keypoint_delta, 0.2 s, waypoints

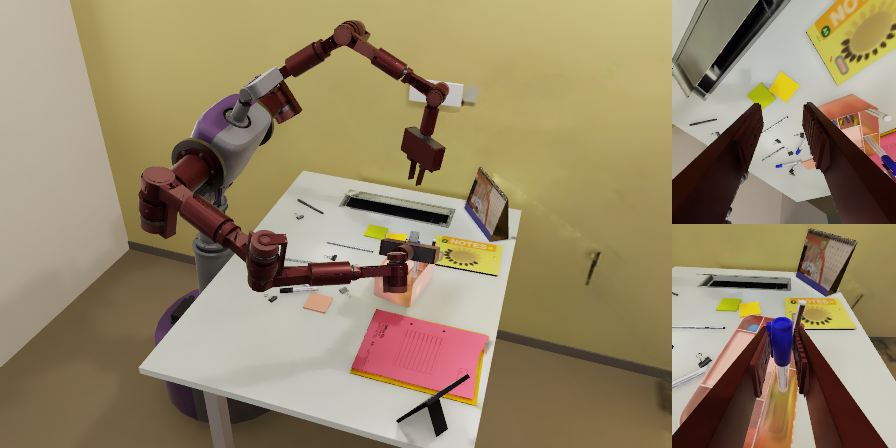R 252 1097 1475, 31 50 81, 94 -4 -34, 18. L 273 1022 1770, -13 99 1, 54 8 -84, 33. Camera 1279, 0 56 83, 100 0 0

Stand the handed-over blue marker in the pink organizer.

R500514501507500497493500502 L500500500497500504502500496
